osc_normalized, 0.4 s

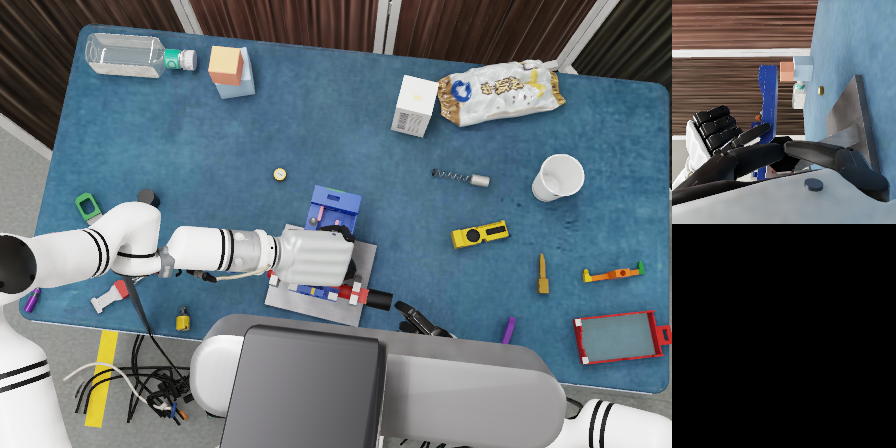R 301 -105 100, 75 66 0, 0 1 -100, 0, tips -10 87 124, -7 113 129, -15 88 81, -33 87 76, -52 92 73. L 357 22 129, 34 -3 -94, -11 -99 0, 78, tips -8 53 139, -8 147 147, 6 89 89, 23 90 84, 42 97 82. Camera 197 -20 1105, 21 3 -98, 13 -99 0

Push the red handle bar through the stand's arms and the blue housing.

[0.005, 0.053, -0.001, 0.001, 0.003, -0.002, 1.00, 0.000, 0.000, 0.000, 0.000, 0.000, 0.000, 0.000, 0.000, 0.000, 0.000, 0.000, 0.000, 0.000, 0.000, 0.000, -0.003, 0.003, -0.001, 0.009, -0.005, 0.034, 0.37, 0.000, 0.000, 0.000, 0.000, 0.000, 0.000, 0.000, 0.000, 0.000, 0.000, 0.000, 0.000, 0.000, 0.000, 0.000]
